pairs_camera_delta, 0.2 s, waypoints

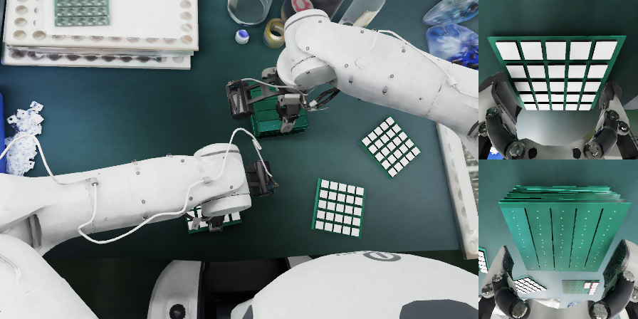R 84 -119 867, -13 23 96, -19 -96 20, 119. L -63 90 852, -14 23 96, 22 96 -20, 106. Camera 859, 13 -23 -97

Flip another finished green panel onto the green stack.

R: position x=+9 y=+0 z=-32 rotation rx=-5.2 ry=-2.9 rz=+5.0 grip=+1 | L: position x=+14 y=-13 z=-36 rotation rx=+0.9 ry=+6.1 rz=-0.8 grip=-13
